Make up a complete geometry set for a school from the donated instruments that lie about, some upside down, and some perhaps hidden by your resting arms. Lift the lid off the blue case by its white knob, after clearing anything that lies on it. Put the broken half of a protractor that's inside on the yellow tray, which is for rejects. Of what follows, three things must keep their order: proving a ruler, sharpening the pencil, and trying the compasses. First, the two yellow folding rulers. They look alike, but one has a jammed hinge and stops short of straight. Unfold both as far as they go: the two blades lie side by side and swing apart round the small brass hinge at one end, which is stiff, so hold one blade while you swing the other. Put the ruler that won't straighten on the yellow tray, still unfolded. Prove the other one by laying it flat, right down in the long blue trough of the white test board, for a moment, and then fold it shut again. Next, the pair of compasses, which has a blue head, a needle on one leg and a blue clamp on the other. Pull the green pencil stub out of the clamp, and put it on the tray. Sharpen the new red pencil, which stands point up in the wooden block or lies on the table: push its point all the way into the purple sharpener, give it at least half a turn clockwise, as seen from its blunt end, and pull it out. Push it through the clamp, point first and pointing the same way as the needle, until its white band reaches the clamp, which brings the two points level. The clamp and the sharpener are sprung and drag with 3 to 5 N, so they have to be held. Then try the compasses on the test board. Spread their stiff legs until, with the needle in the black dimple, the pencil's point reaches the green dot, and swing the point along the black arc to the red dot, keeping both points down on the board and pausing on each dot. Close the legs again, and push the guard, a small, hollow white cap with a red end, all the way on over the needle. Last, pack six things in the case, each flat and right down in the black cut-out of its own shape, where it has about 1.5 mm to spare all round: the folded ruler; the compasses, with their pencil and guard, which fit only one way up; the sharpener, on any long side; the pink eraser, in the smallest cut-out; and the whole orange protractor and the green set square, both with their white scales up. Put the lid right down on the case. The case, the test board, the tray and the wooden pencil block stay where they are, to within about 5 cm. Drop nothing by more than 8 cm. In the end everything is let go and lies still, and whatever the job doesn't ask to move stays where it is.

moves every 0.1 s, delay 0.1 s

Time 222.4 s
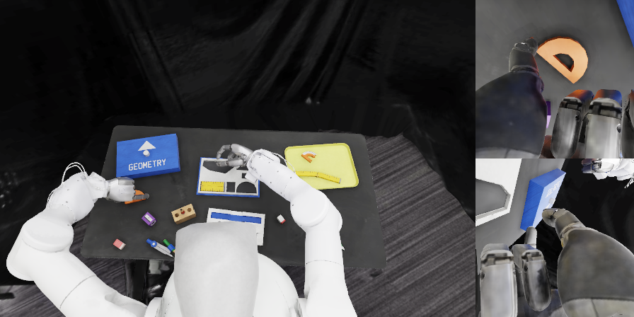C564 R480764374414548482498463407021e554695299 L389778343492594534597500524094e382674276

L500504501e507499507
L500504500e507499507
L500503501
L500503500
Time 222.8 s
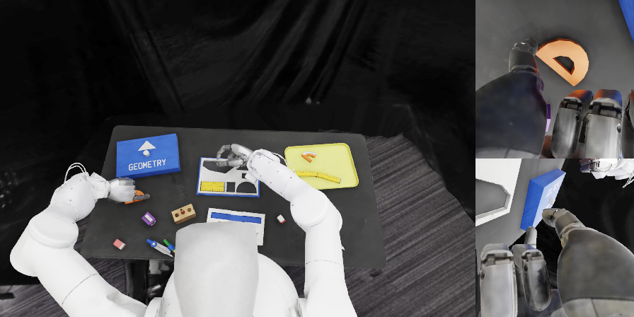C564 R480764374414548482498463407021e554695299 L389780343492594534597500524094e384675278

L500503500
L500503500
L500503500
L500503500
